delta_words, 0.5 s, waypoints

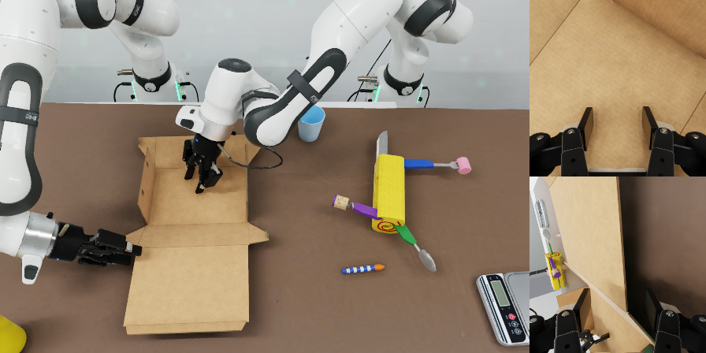R -287 831 397, 81 58 6, -58 81 3, 59. L -181 875 623, -35 90 -26, -59 0 81, 52. Camera 896, 0 81 59, 100 0 0

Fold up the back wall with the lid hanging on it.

R right 1 down 8 near 8 tipnear 1 tipright 1 close 1 L right 1 up 11 near 6 tipnear 1 tipleft 2 open 1
